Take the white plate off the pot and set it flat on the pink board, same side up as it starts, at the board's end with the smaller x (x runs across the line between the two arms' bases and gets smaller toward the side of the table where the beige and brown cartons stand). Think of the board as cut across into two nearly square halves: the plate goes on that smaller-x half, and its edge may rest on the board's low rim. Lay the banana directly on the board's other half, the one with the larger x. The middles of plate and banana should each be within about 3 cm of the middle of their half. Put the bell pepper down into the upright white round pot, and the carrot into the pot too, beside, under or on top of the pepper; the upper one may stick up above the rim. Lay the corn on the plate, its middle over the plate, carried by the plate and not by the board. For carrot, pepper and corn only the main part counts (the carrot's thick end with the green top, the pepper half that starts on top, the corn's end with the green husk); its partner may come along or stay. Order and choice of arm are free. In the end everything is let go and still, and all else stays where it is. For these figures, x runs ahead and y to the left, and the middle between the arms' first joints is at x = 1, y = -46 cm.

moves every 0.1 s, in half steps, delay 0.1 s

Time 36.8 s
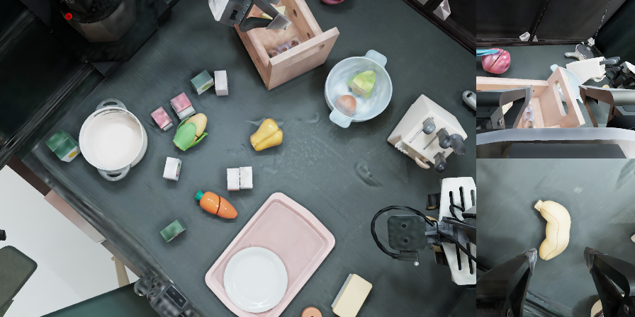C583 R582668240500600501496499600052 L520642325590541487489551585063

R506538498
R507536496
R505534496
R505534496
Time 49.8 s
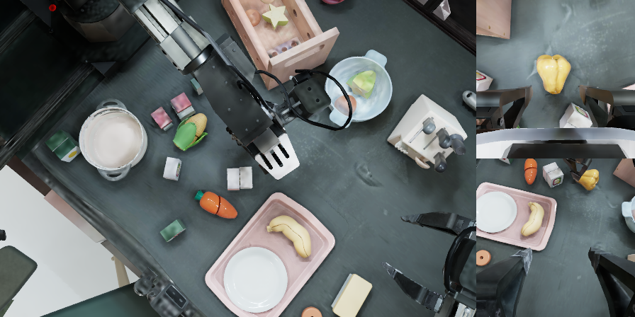C583 R554636237436569534545498590063 L511671278513599510445499583063

R498504501 L507528515
R497504503 L507526515
R498504501 L503516513
R497504503 L500514513
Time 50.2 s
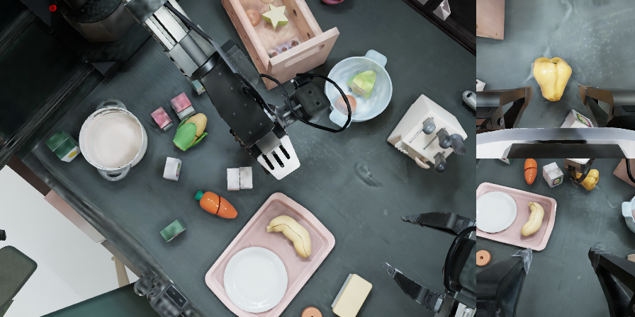C583 R554636237436569534545498589063 L511675279513599510445499583063

R498504501 L499514514
L502516514
R498506501 L503516516
R497504503 L502514514
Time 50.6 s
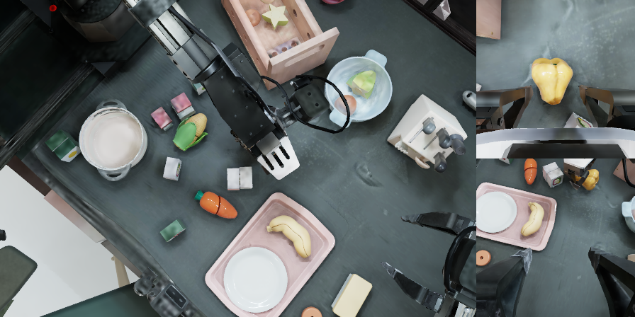C583 R554636237436569534545498589063 L512678279513599510445499583063

L502510514501498502460
R498504501 L500504513500498500460
R497502503 L500500513500498500460
R498504501 L499500514501496502460
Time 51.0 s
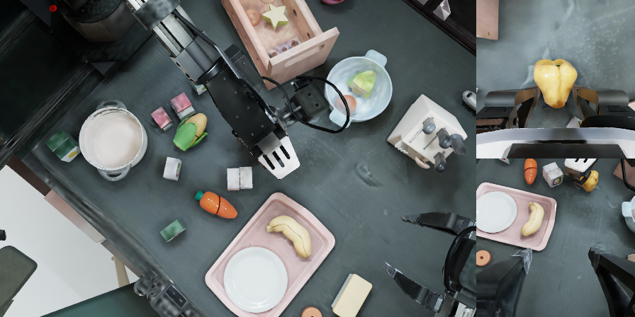C583 R554636237436569534545498589063 L512679279513599510445499583043

L499500511501498502460
R500504503 L499500511501498502460
R498504501 L500500513
R498504501 L499500514
R497502503 L499502511
R497504503 L498500513
R498504501 L499500511
R498504501 L500500513
R498504501 L499500511
R497504503 L499500511
R497502503 L499500511
R498504501 L498500513
R498506501 L499500511
R498504501 L500500513
R498504501 L500500513
R497504503 L499468511
R498504501 L499438511
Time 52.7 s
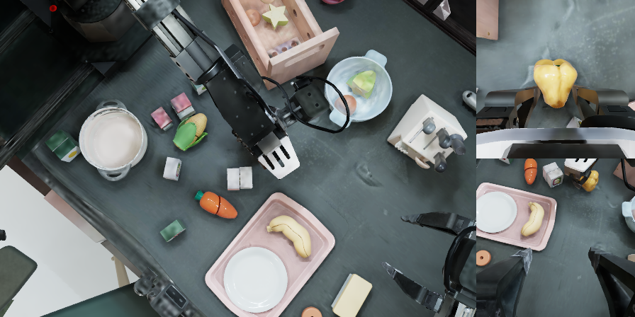C583 R554636237436569534545498589063 L512679280513599510445499583043

L478404508498492501490
L462384501493490501490
R497504503 L442404497492490499490
R498504501 L425434493493492501490
